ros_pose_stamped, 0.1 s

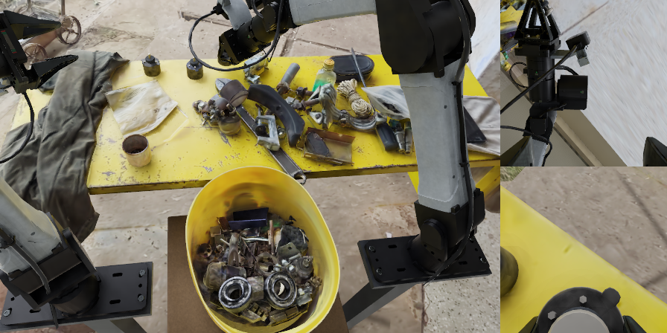R 499 10 54, 50 42 -76, 61 -79 -4, 38. L 349 299 194, 57 -80 -18, 70 36 62, 54. Camera -174 80 567, 56 -13 -82, -13 -99 6
right_pose: {position: {x: 0.4995, y: 0.0103, z: 0.0536}, orientation: {x: -0.890, y: -0.296, z: -0.322, w: 0.132}}
right_gripper: {position: 0.0377}
left_pose: {position: {x: 0.3492, y: 0.2987, z: 0.1945}, orientation: {x: 0.560, y: 0.525, z: -0.085, w: 0.636}}
left_gripper: {position: 0.0538}

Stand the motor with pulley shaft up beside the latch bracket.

right_pose: {position: {x: 0.5061, y: 0.0123, z: 0.0400}, orientation: {x: -0.891, y: -0.294, z: -0.323, w: 0.126}}
right_gripper: {position: 0.0000}
left_pose: {position: {x: 0.3490, y: 0.2986, z: 0.1945}, orientation: {x: 0.560, y: 0.525, z: -0.086, w: 0.635}}
left_gripper: {position: 0.0540}
